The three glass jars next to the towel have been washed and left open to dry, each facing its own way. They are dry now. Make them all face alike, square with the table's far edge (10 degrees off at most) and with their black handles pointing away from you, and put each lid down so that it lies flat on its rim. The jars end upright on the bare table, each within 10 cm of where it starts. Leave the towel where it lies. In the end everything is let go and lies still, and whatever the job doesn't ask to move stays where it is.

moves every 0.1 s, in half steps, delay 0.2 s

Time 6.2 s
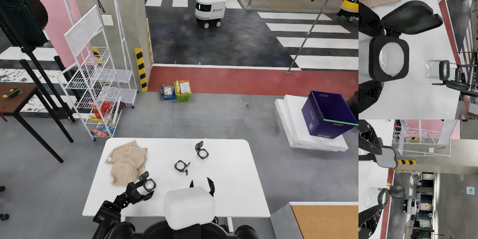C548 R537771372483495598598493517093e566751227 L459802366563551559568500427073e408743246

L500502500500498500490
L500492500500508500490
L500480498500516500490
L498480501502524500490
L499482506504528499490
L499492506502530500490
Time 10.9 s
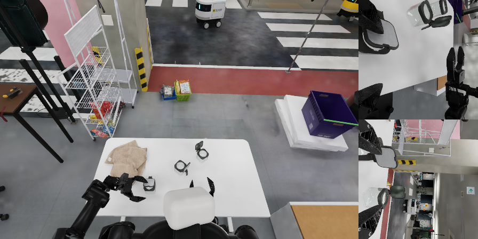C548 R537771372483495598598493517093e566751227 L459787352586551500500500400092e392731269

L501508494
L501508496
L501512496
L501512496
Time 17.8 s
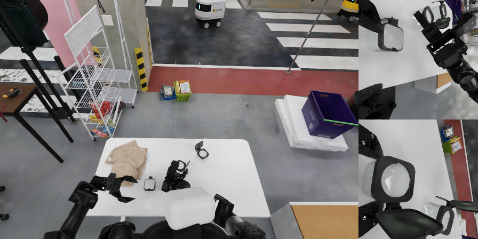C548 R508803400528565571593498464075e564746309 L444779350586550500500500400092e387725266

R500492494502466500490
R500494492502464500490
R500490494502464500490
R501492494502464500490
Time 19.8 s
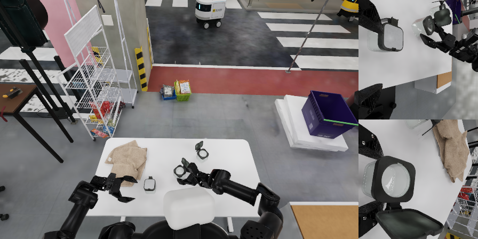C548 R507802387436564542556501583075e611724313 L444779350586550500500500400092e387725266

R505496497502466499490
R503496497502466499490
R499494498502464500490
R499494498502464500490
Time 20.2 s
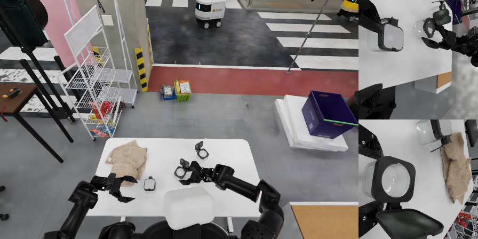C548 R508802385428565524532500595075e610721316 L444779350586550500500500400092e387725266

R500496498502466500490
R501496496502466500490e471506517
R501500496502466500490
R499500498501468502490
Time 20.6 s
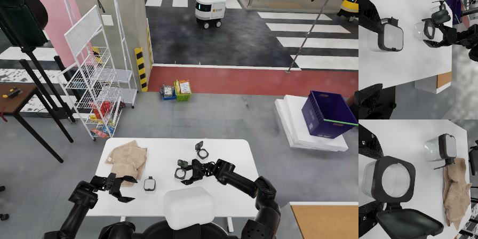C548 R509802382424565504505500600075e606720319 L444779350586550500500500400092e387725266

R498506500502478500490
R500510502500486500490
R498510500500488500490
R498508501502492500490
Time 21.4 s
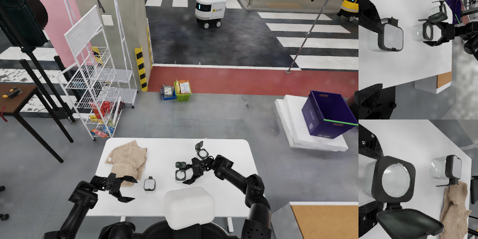C548 R509804381424564488484499599075e596723324 L444779350586550500500500400092e387725266

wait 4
R501500496498500500514
R501500494498500500509
R503496495500500500516
R508492500500502500511
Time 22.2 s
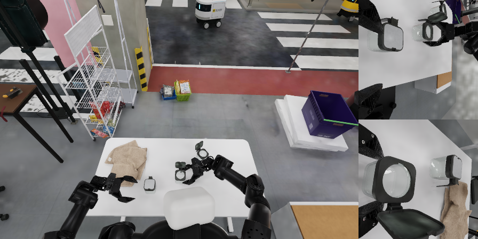C548 R509805380424564488484500599082e597723323 L444779350586550500500500400092e387725266

R526484504500510500508
R538474505502516500500
R548454514502518500500
R544438521501520502500
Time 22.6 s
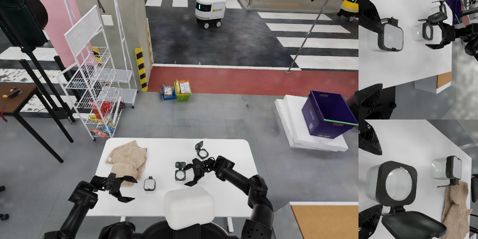C548 R513803380424564492490500599093e602721321 L444779350586550500500500400092e387725266

R528418538501514502500
R512408542502506500500
R478410540
R460426529
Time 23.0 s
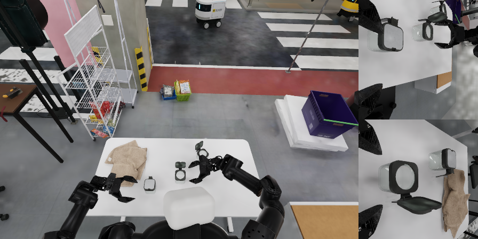C548 R519791385424565499500501600093e611715319 L444779350586550500500500400092e387725266

R445450499
R442464477e498502501
R459482451e514508485
R473490436
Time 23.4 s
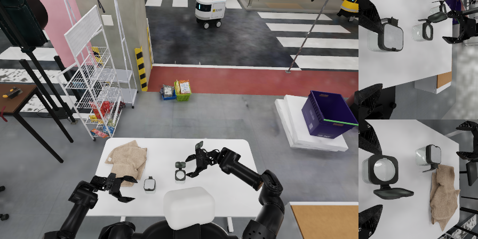C548 R511781386424565500500500600093e611711321 L444779350586550500500500400092e387725266

R494498457
R498510460
R500522457
R502524457
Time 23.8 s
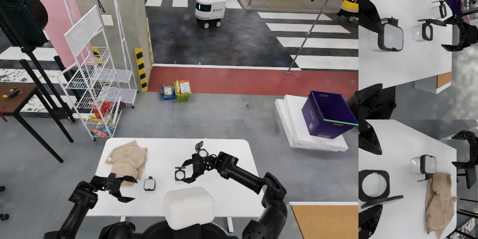C548 R507781376423564501500499600093e614713317 L444779350586550500500500400092e387725266

R503524472
R502522482
R502524482
R503518486
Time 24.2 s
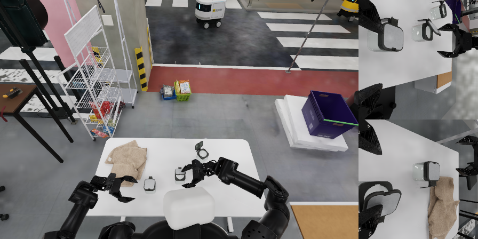C548 R507786370423564500500499600093e616714315 L444779350586550500500500400092e387725266

R502508492
R502506499
R502510499
R502514499
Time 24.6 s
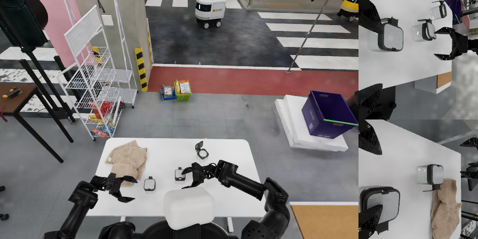C548 R507789367423564500500499600093e616716314 L444779350586550500500500400092e387725266

R500514498
R500512498
R500508498
R502506499
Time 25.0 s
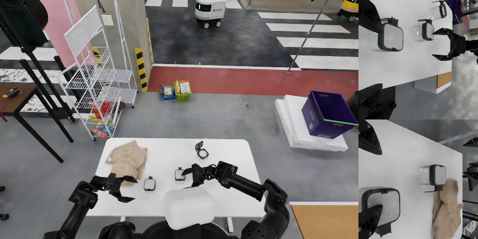C548 R507792367423564500500499600093e616717313 L444779350586550500500500400092e387725266

R502506499
R502506499
R502506499
R504504499
R504504499
R504504499
R502504499
R502504499
R504504499
R504504499
R502504499
R502504499
R511478507498506500500
R519454515498510500500
R536438538502518500500
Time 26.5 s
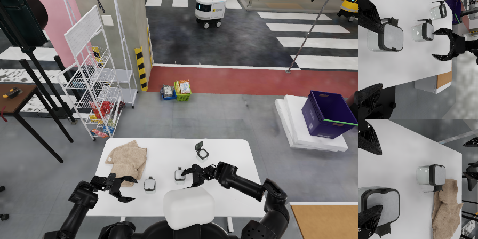C548 R507791367423564501501500600093e617716313 L444779350586550500500500400092e387725266

R542432556505526503500
R551448558503528503500
R550460554503526503500
R544468548504522501500
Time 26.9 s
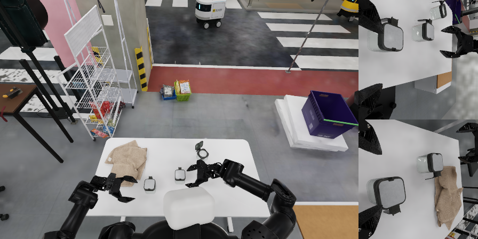C548 R517783375425565513518501598093e622711309 L444779350586550500500500400092e387725266

R547474545504522501500
R550478547503524503500
R554484548501524502500
R553488550502524500500
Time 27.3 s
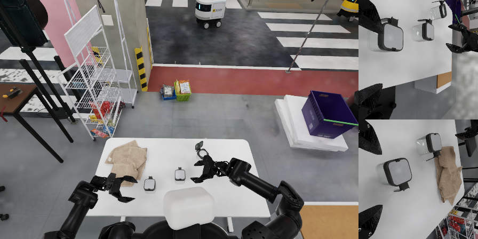C548 R527780384428565527535500594093e626709306 L444779350586550500500500400092e387725266

R555488553502524500500
R553488550501524502500e508506485
R552494554503526503500e503512486
R548500555503526503500
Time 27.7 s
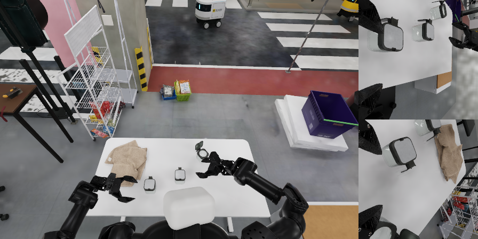C548 R539780393434565538551500586093e628708303 L444779350586550500500500400092e387725266

R543502550502524500500
R536506552502524500500
R531512557503524503500
R530514553503522503500
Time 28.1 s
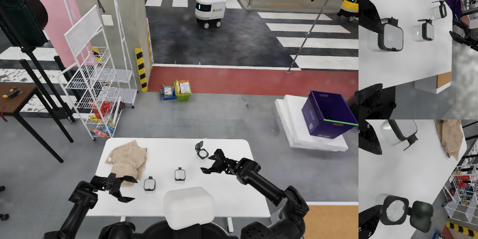C548 R549784403443565550566499575093e627711302 L444779350586550500500500400092e387725266

R517502533501512502500
R507500529501510502500
R508502533503512503500
R507504531503510503500
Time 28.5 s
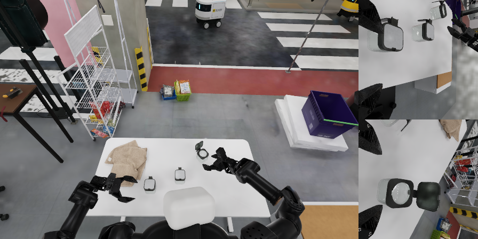C548 R554788410449565556574499567093e625713304 L444779350586550500500500400092e387725266

R506502526501508502500
R504496524501508502500
R503494521503506503500
R501494519503506503500
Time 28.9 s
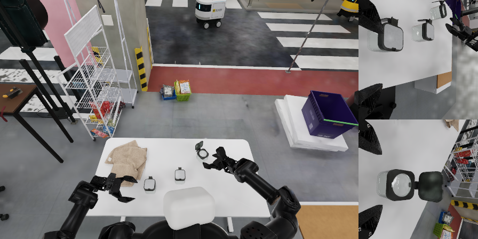C548 R556791414453565559578500562093e623715305 L444779350586550500500500400092e387725266

R501494519504506501500
R501492519503506503500
R501492519
R500490515
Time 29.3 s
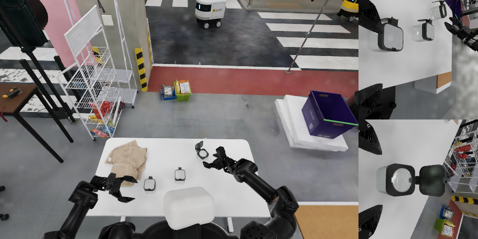C548 R557793416455565562581499559093e622717306 L444779350586550500500500400092e387725266

R495486511
R494484509
R494484509
R496484509
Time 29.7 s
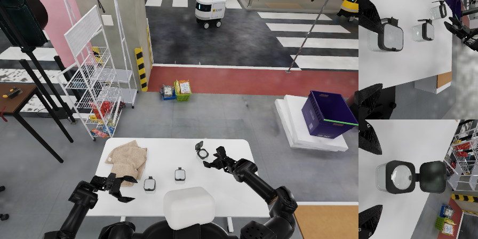C548 R557794417456565562581500558093e621717306 L444779350586550500500500400092e387725266

R496484509
R497488505
R497492503
R498496501
R500496502
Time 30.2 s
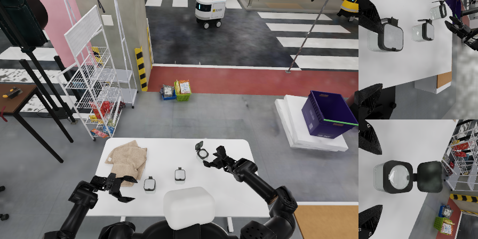C548 R557792418455564563581500558093e621717307 L444779350586550500500500400092e387725266

hold
hold
hold
hold
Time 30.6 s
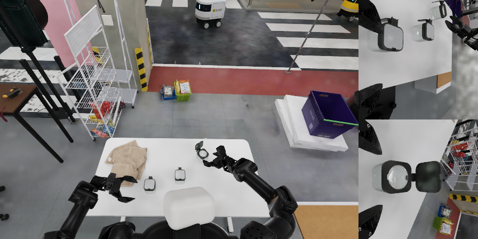C548 R557792418455563563581500559093e621717307 L444779350586550500500500400092e387725266

R486516513498502500500
R473528524
R471528524
R483526518
R489522518
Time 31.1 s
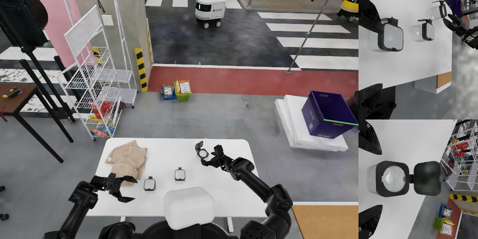C548 R552795422455564563581500558093e617719310 L444779350586550500500500400092e387725266

R490520516500502498500
R493516513
R494514509
R496512509500500500489
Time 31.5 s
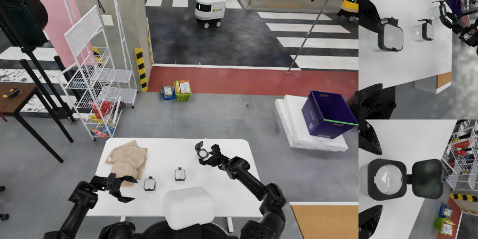C548 R550799425456564563582500557093e612722313 L444779350586550500500500400092e387725266

R494512509500500500489
R494512509500500500490
R494512507500500500495
R499508504500500498480
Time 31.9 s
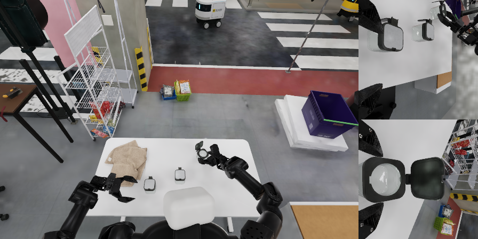C548 R549801427456564563582500557082e610723314 L444779350586550500500500400092e387725266

R500506502500500498481
R500504500500500500485
R500502500498500500490
R500502500498500500490
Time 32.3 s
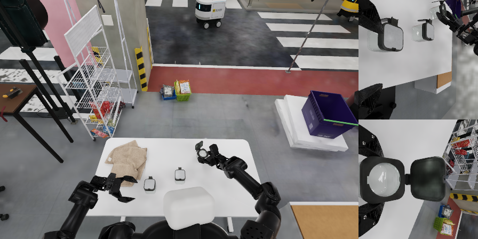C548 R548801428456563563582500557073e609723315 L444779350586550500500500400092e387725266

R500504500500500500490
R500504498
R500502498
hold
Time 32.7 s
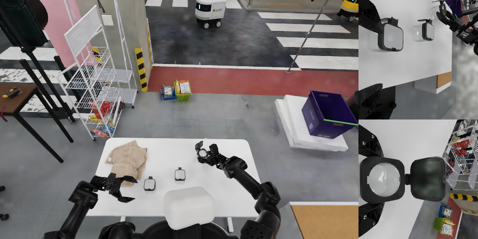C548 R548801428456563563582500557073e609723315 L444779350586550500500500400092e387725266

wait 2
R502492499500508500490
R502482499500516500490
R501480502500524500490
R500480508502528500490
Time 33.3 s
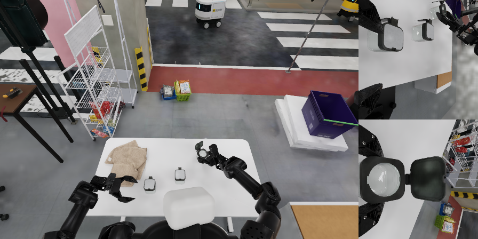C548 R549801427460565565585500552073e609724314 L444779350586550500500500400092e387725266

R496484507503530503490
R493488504503532503490
R493492504501532502490
R492490506501532504490
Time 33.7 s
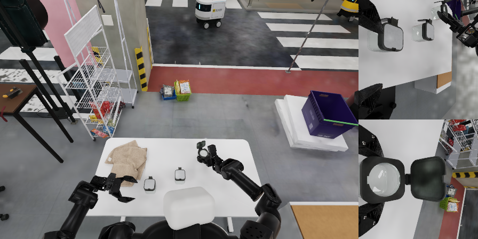C548 R551800427478565573595498531073e608726313 L444779350586550500500500400092e387725266

R494492507503530505490
R496494507503528503490
R497502505501522502490
R496504507501516502490
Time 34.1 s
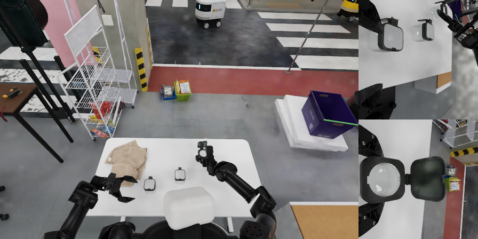C548 R551801428494565576600498509073e604731312 L444779350586550500500500400092e387725266

R502506507501514502490
R501506504501508502490
R502504500
R502504499
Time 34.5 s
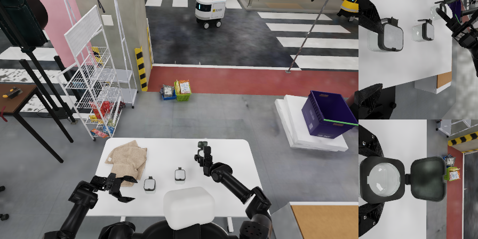C548 R550801429500564577600500501073e600734312 L444779350586550500500500400092e387725266

R502504499
R502504499
R502504499
R502504499
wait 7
R502502499500500500514
R502502499500500500510
R502496500500500500517
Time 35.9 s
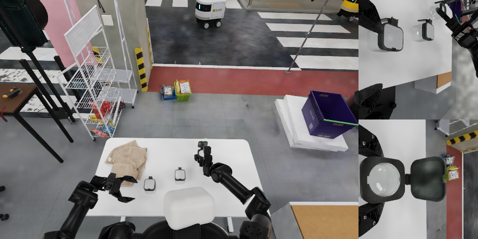C548 R550802429500564577600500500075e600734312 L444779350586550500500500400092e387725266

R500484506500500500512
R500460518502500500507
R498438533
R498412549
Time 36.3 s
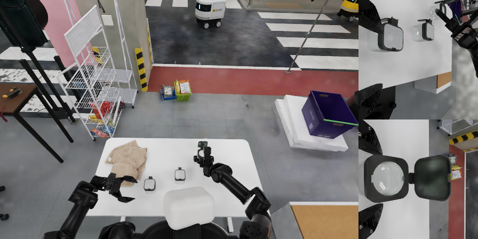C548 R551801428500565576600499501092e600733314 L444779350586550500500500400092e387725266

R498398557
R496388565504502501494
R497390563504502501494
R495412552504500501483
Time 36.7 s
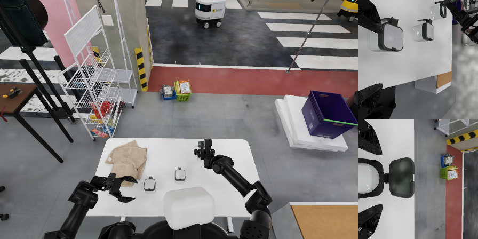C548 R551785437501565576600499500091e599727319 L444779350586550500500500400092e387725266

R498436541504500501486
R496468524501500502470e486492513
R496486517501500502476
R497498512501500502464
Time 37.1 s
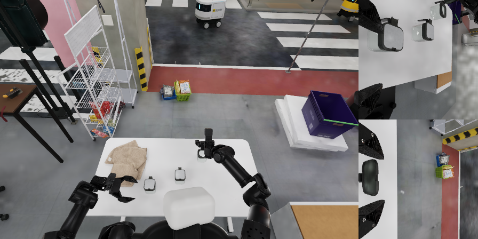C548 R551773445501565576600499500071e596721325 L444779350586550500500500400092e387725266

R498502508502500500474
R496504493502500500473
R498510477502500500484
R502518451500498500490
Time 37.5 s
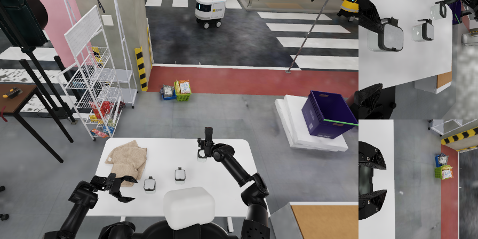C548 R550774446500564577600500500033e596722324 L444779350586550500500500400092e387725266

R505528431498500500495
R501536428
R494528441
R498518460
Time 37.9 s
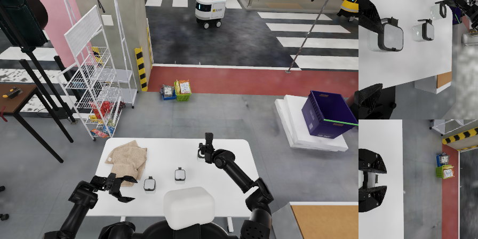C548 R551779434501564577600499499023e601726318 L444779350586550500500500400092e387725266

R499518473
R497516481
R499520481
R500516485
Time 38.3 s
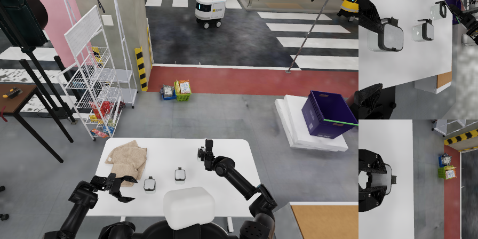C548 R551784428500564577600500499023e605730313 L444779350586550500500500400092e387725266

R500506492
R497504495
R497504497
R497510497
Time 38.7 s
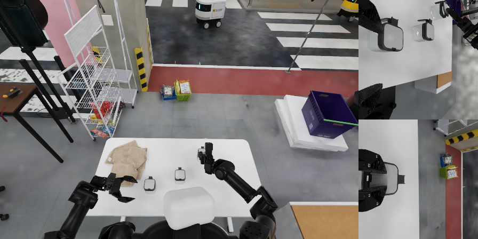C548 R551787425501564577600500499023e605731311 L444779350586550500500500400092e387725266

R497508497
R499510498
R497510495
R497510495
